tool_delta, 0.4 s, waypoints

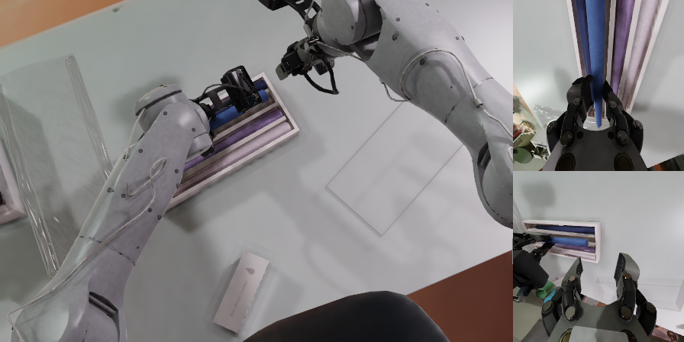R 66 1165 423, -34 94 0, 82 30 49, 61. L -92 1225 332, 10 96 25, 50 17 -85, 16. Camera 1288, 0 98 21, 100 0 0

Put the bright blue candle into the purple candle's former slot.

R500500500500500500499 L503504513500496501484
